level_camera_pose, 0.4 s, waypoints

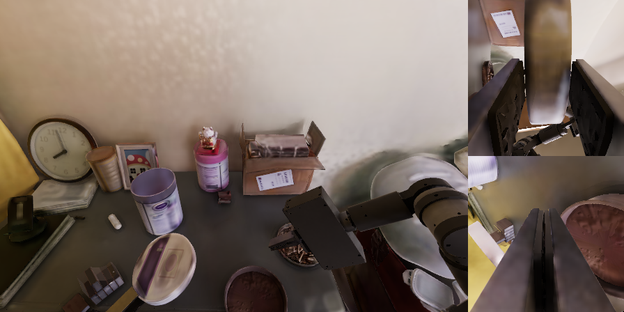R 99 433 277, -73 67 14, 58 71 -40, 0. L -202 474 179, 64 -23 73, -18 -97 -15, 24. Base. Camera 583, 0 56 83, 100 0 0
R525608319427567514558571460000 L449619295564477573482403485024 B500500500

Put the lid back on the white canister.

L454601297587470539474405484000
